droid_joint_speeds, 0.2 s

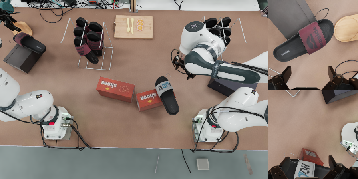R joints 49 -31 -4 -149 -3 107 98, 226 -300 267, -14 -15 -98, -76 -62 20, 89. L joints 21 18 10 -101 -20 118 -83, 580 798 239, 13 -21 -97, 84 54 0, 89. Camera -167 -11 1108, 33 0 -95, 1 -100 1

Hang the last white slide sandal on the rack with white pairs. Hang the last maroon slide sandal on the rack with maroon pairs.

[0.11, 0.25, 0.16, 0.27, 0.37, -0.05, 0.53, 0.00, -0.04, 0.21, 0.07, 0.37, 0.07, -0.38, -0.46, 0.00]
